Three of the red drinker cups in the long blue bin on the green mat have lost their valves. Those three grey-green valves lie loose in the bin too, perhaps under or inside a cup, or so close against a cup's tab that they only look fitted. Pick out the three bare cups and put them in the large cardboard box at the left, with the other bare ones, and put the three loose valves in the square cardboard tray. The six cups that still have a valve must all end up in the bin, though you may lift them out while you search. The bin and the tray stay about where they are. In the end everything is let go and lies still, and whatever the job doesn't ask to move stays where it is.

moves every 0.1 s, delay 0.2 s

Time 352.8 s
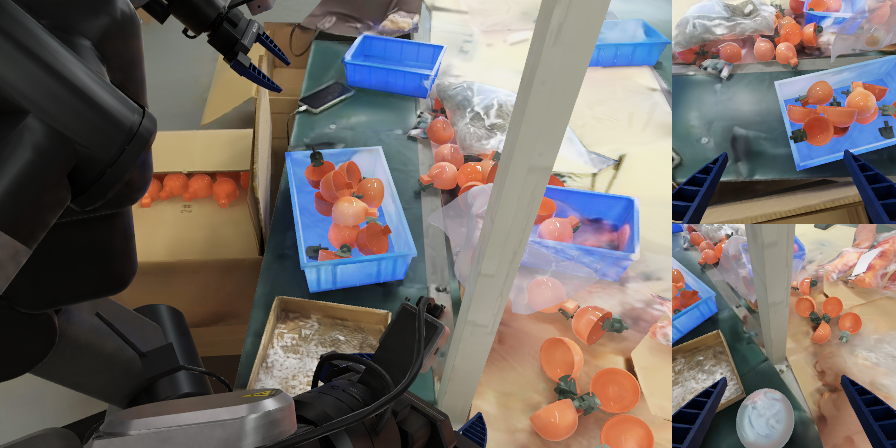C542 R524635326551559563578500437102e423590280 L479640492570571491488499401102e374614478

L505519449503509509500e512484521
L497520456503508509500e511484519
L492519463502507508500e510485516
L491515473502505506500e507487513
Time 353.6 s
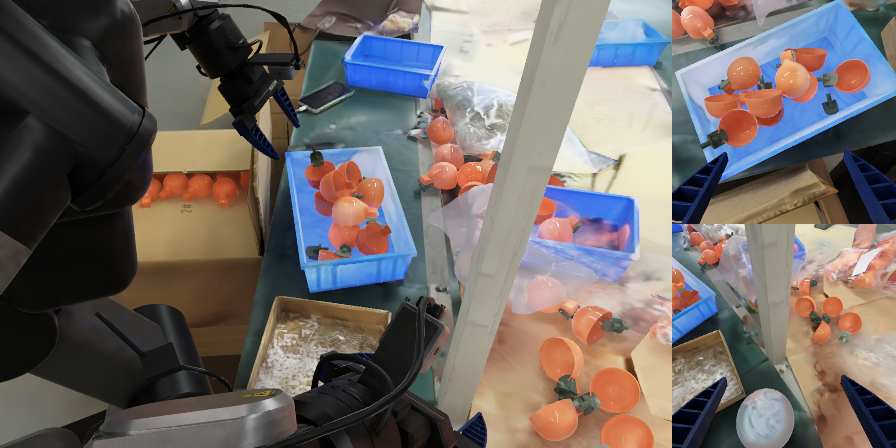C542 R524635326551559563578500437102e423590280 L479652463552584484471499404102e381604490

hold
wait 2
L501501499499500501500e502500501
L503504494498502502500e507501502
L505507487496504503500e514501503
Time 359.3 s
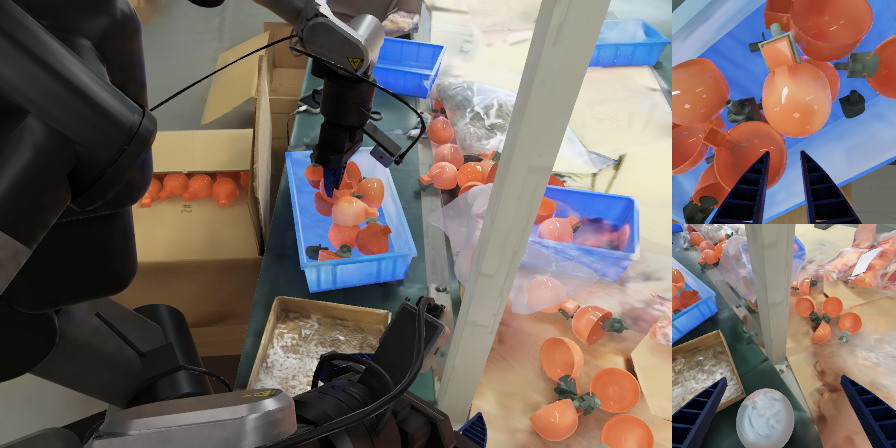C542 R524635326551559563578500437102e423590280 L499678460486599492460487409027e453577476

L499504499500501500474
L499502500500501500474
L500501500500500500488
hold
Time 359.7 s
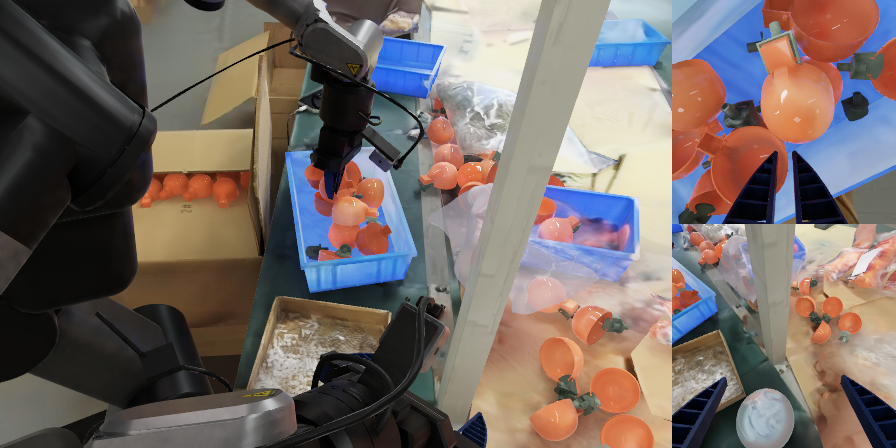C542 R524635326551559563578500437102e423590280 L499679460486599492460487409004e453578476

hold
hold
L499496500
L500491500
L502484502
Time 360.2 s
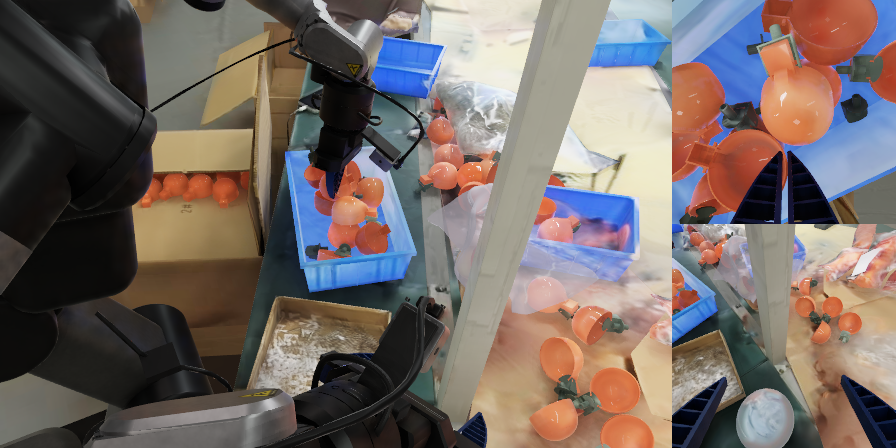C542 R524635326551559563578500437102e423590280 L499679460486599492460487409004e453578476

L504481502
L504476501
L504472501
L498466505
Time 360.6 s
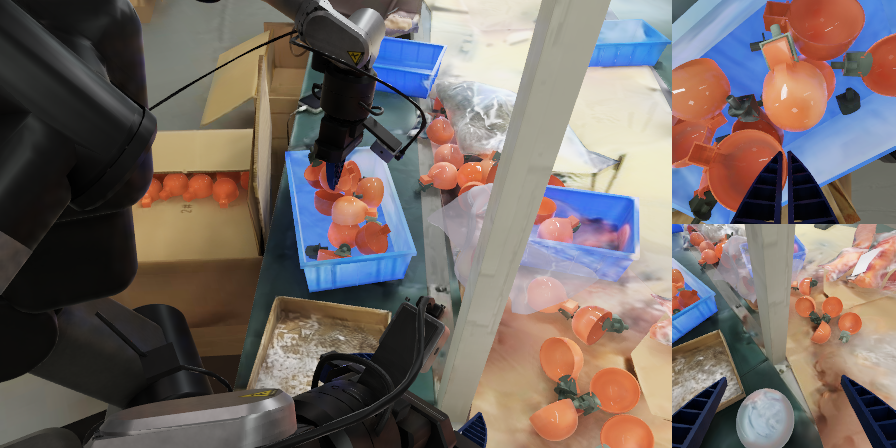C542 R524635326551559563578500437102e423590280 L499674460486599492460487409004e453574478

L490462508
L478462515
L468463520e470462528
L479478514e481474516
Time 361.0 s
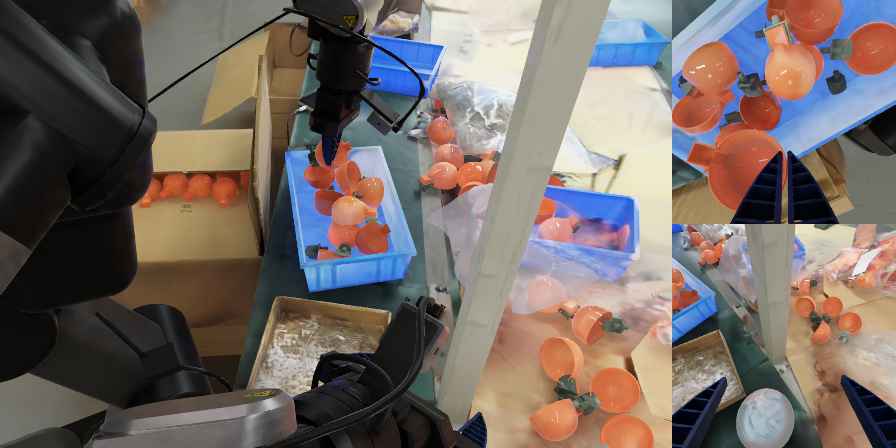C542 R524635326551559563578500437102e423590280 L496660463486599492460487409004e449566483

L496493505
hold
hold
L497499500500501500497e497499502
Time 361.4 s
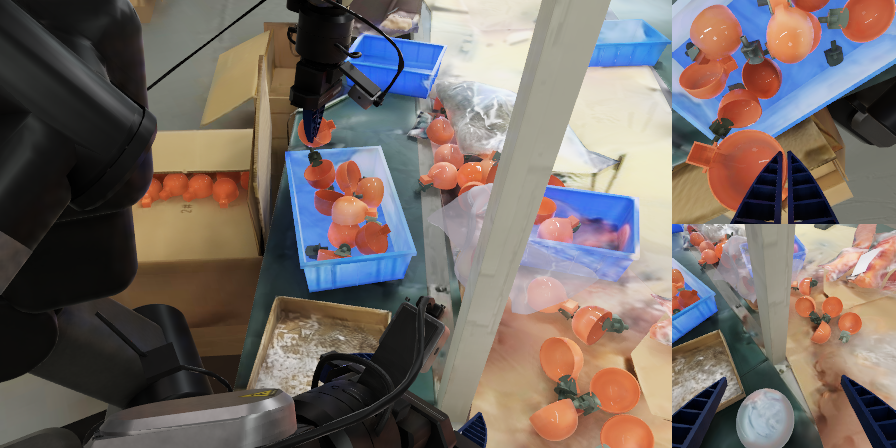C542 R524635326551559563578500437102e423590280 L490653467486599492460487409004e442557489

L487499502498503501497e490499508
L473499506496506502497e479499515
L459499509494508502497e469498521
L449497510493511502497e460497524
L442495508492512502497e453496523
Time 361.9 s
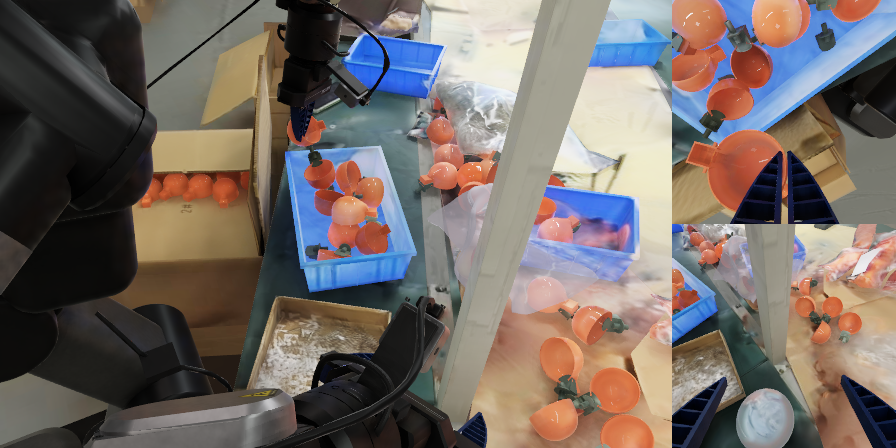C542 R524635326551559563578500437102e423590280 L482653468484598489454483413004e437557493

L435493505492513503497e448495520
L431491503492514502497e444493516
L431489500492514501497e441490511
L434487497493513501497e443488505
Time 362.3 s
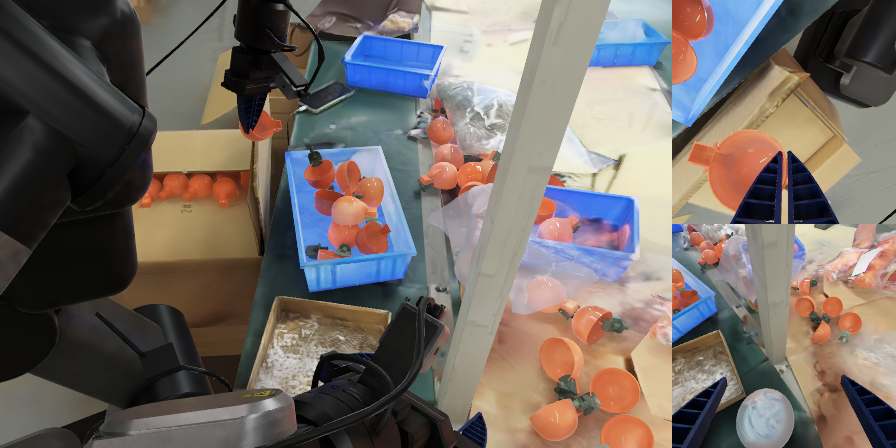C542 R524635326551559563578500437102e423590280 L457650471478596481439472426004e417555502

L438487494494513501497e448487500
L445487492496511500497e453487496
L454489492497509500497e461488494
L465491493497508501497e472491494
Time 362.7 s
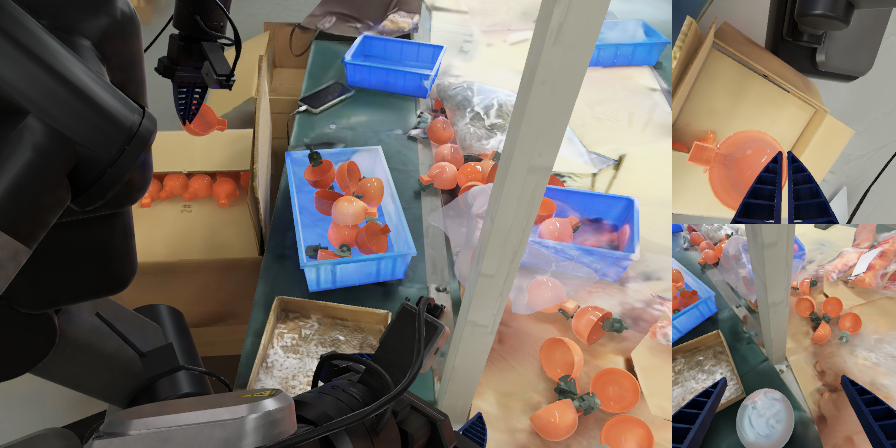C542 R524635326551559563578500437102e423590280 L431645469473593477426465443004e396550504

L479495496499505501497e484494496
L492498498e493497498
L498499500
hold
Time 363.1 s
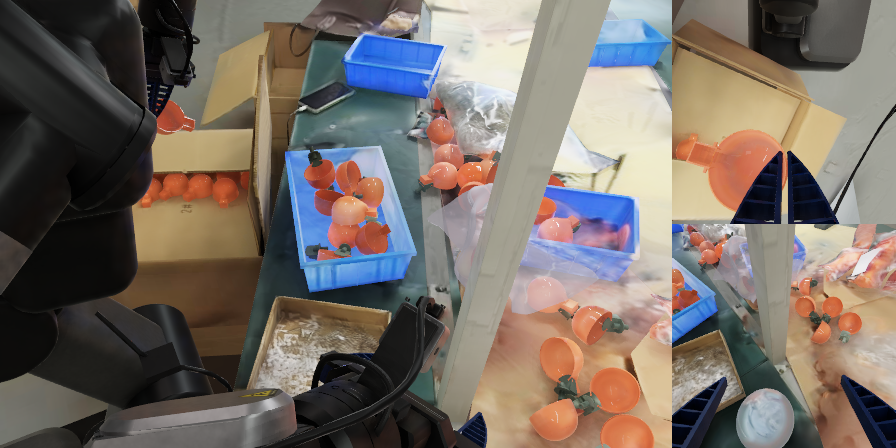C542 R524635326551559563578500437102e423590280 L419642466470593476421462451004e385547502

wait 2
L502504503e501501501
L509517508499501498497e509508504
L516537512498503497497e519519507
L517556516498505498497e527531509
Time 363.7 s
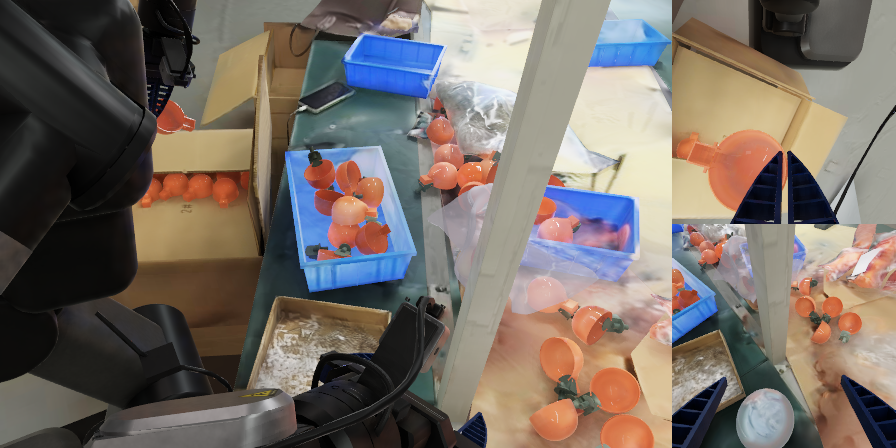C542 R524635326551559563578500437102e423590280 L420644468471593477420463452004e387548502

L514572516497507498497e529543508
L505585513497508498497e526552504
L493592507498509498497e520559499
L480592499498510498497e512561493
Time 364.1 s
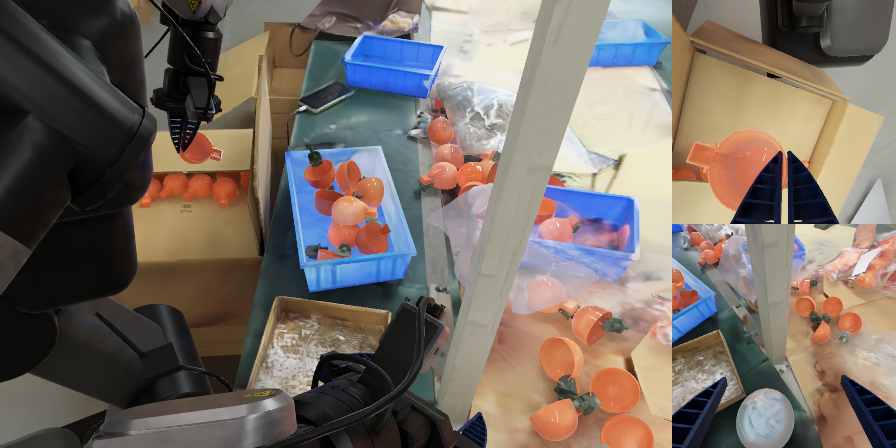C542 R524635326551559563578500437102e423590280 L428673476475594477413467462004e397565505

L471585491497511499497e505559488
L467573486497510500497e500553485
L471555485498508500497e498541485
L479532489498505500497e497524490
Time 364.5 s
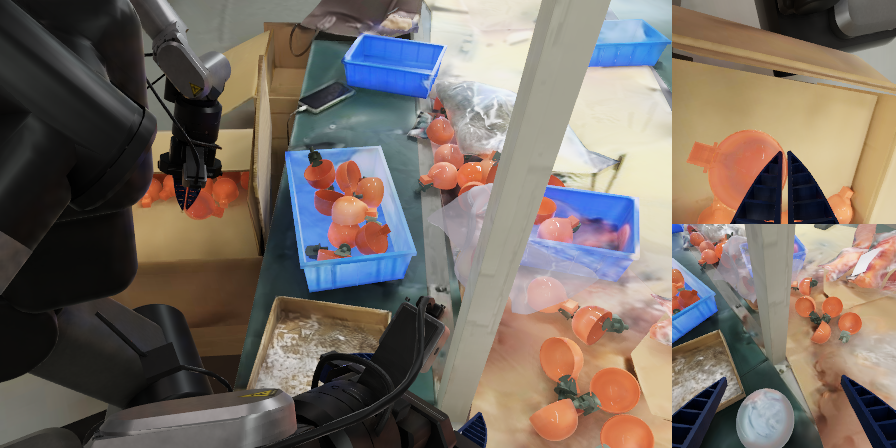C542 R524635326551559563578500437102e423590280 L420708474474594479407470478004e401586502

L491513495e498510496
L498503499
hold
hold
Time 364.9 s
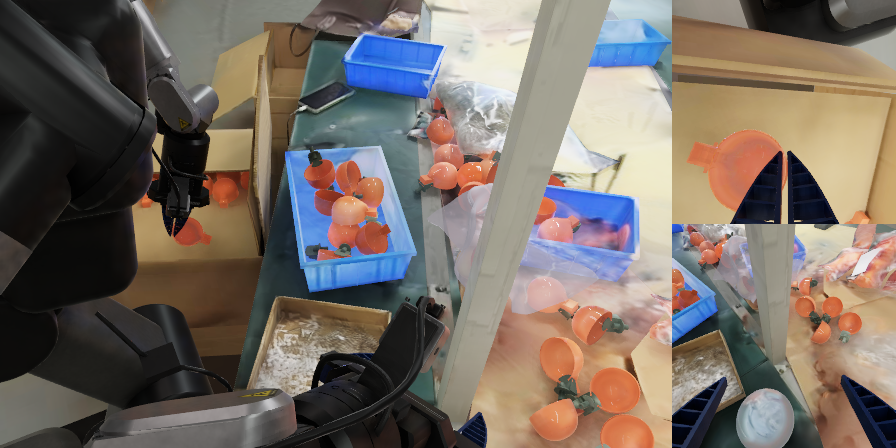C542 R524635326551559563578500437102e423590280 L414716472473594478406469482004e400594499

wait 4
L499504499
L499508499501500501497
L499508500
L499507500
L498507501
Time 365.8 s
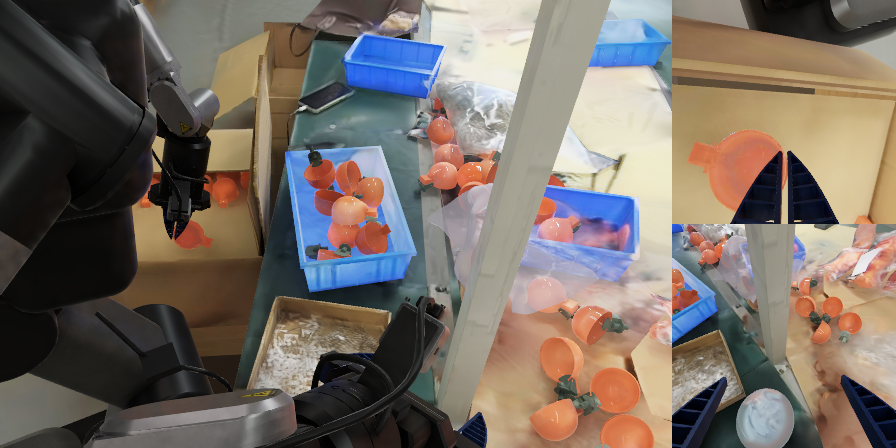C542 R524635326551559563578500437102e423590280 L415718471473594478407469482004e401596498

L498507500
L499504500500500500524
L499501500500500500524
L499500500500500500516
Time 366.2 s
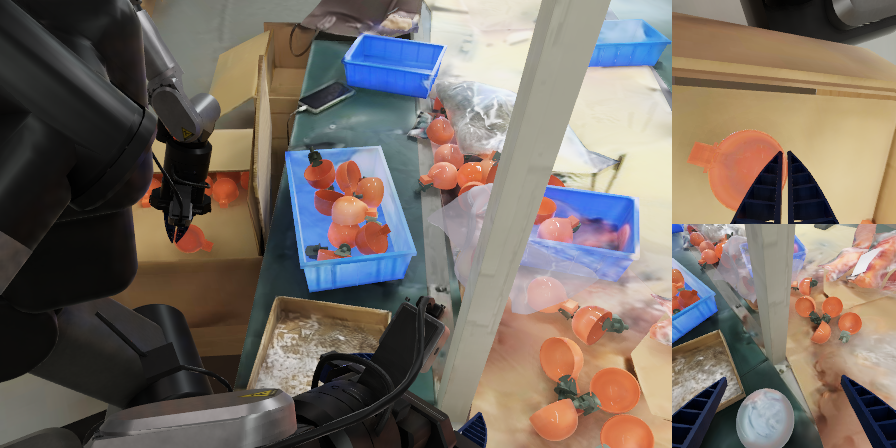C542 R524635326551559563578500437102e423590280 L414721471473594479407469482007e402598497

hold
hold
hold
hold
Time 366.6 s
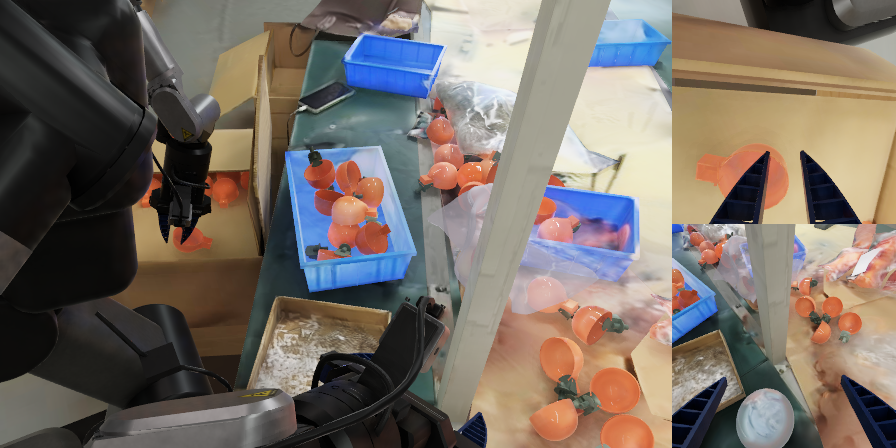C542 R524635326551559563578500437102e423590280 L415721471473594479407469482026e402598497

L501494503
L503487504
L507479506
L510474506
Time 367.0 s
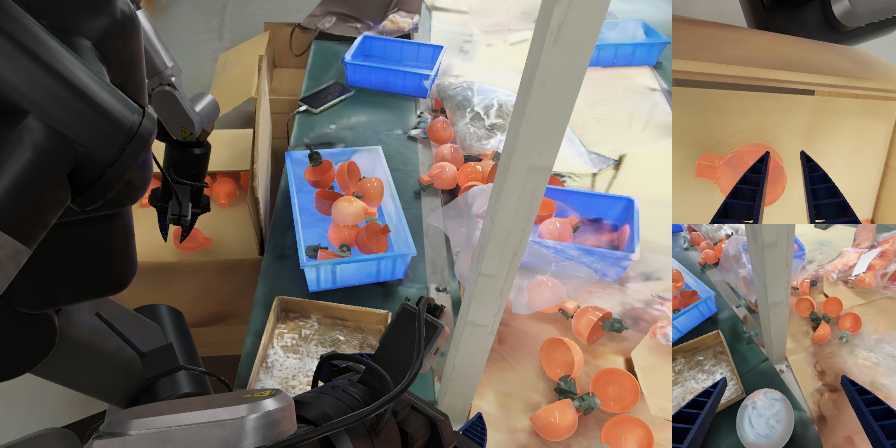C542 R524635326551559563578500437102e423590280 L414719471473594479407469482026e401596498

L513464504502492499500
L515456500503484498500
L520451503504483497500
L524449505504484497500
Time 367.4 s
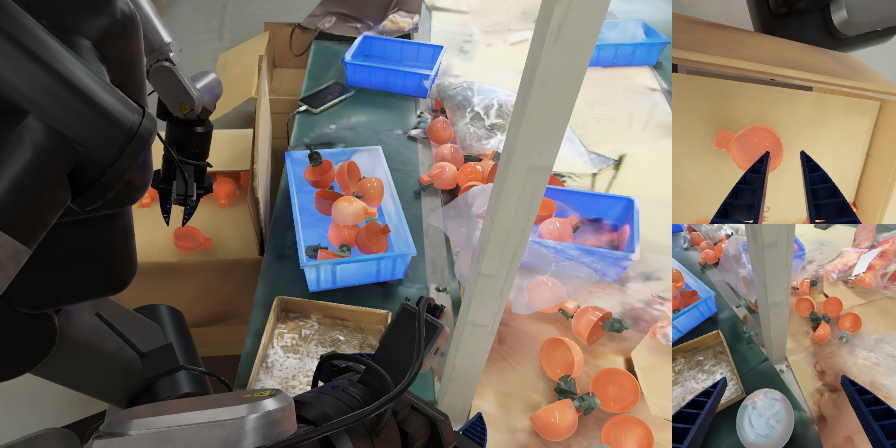C542 R524635326551559563578500437102e423590280 L418707472475594478409469473026e399587501

L530450510504484497500
L532452515504483497500
L534453518505483497500
L533454518505483497500
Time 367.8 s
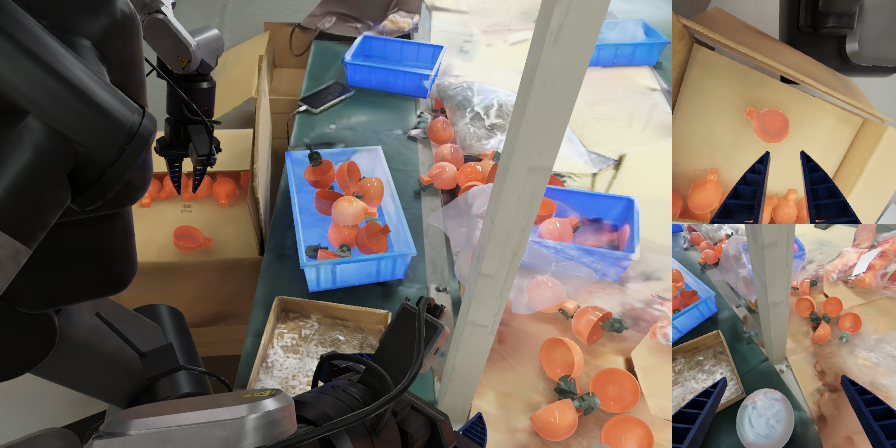C542 R524635326551559563578500437102e423590280 L427686474484596477418474449026e395573505

L534453517504483497500
L533453518504483497500
L534453518505483496500
L533453517505483497500
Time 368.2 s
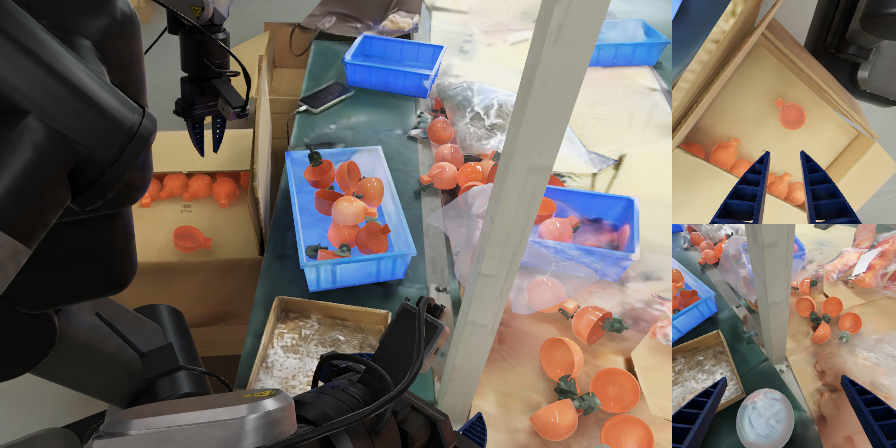C542 R524635326551559563578500437102e423590280 L440667481492598480434480428026e393562505

L520472510503490498500
L508490505
hold
hold
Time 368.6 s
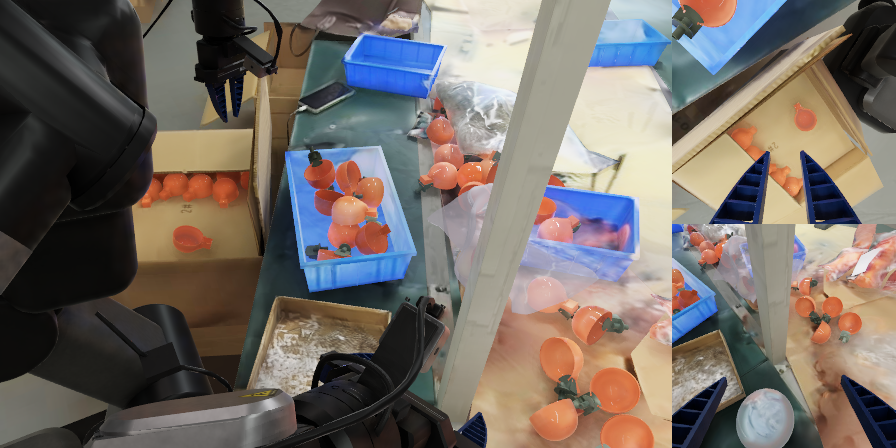C542 R524635326551559563578500437102e423590280 L450653486499599484448486416026e393556505

hold
L503501499e502502500
L511504497499500500500e509506501
L523508493497499499500e519512502
L534511489497499499500e528517502
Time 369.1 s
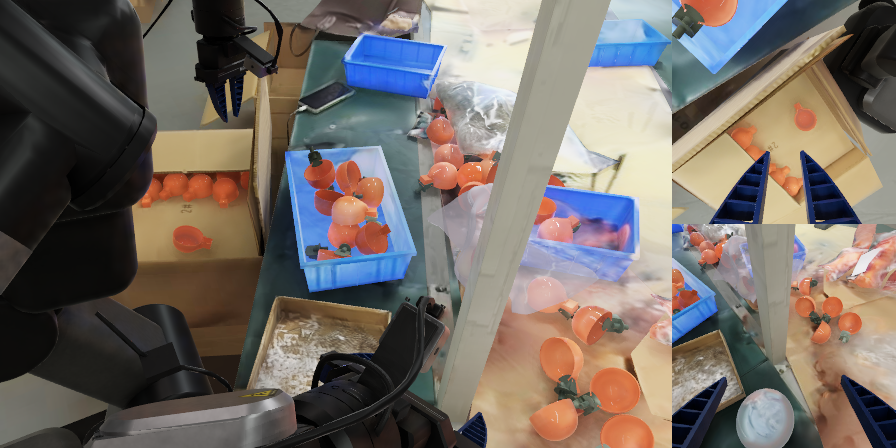C542 R524635326551559563578500437102e423590280 L451653486499599484448486416026e394557505

L543514483497499499500e538521499
L549515478497499499500e545522496
L552516473497499499500e551522491
L555516467497500500500e555521484
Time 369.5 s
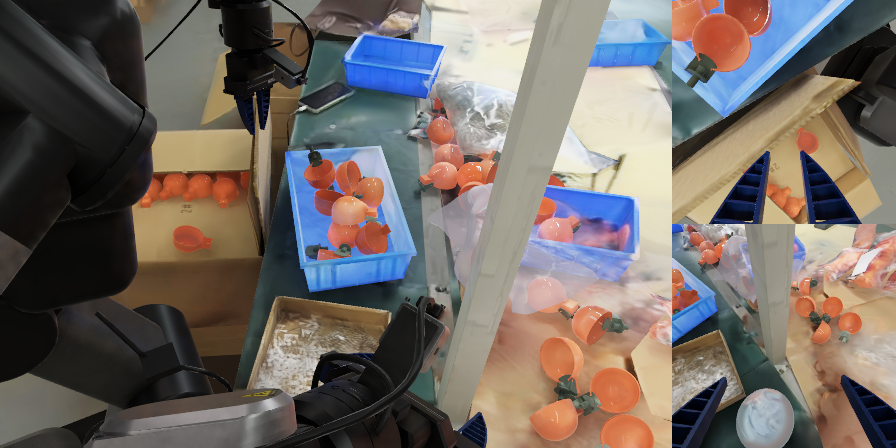C542 R524635326551559563578500437102e423590280 L466658481501598479450482415026e407564504

L556515461e559520477
L554513457e558516471
L550511455501501501500e556513465
L546509454502501501500e552510460
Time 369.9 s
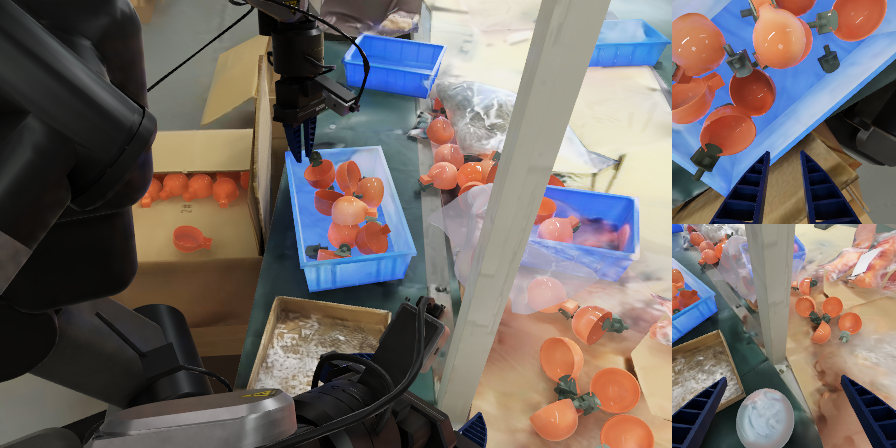C542 R524635326551559563578500437102e423590280 L491666464501597476451480416026e432573495

L540507454503502501500e546506458
L533505458504502500500e539504458
L527503463504502500500e530502461
L522502469504502500500e524501466
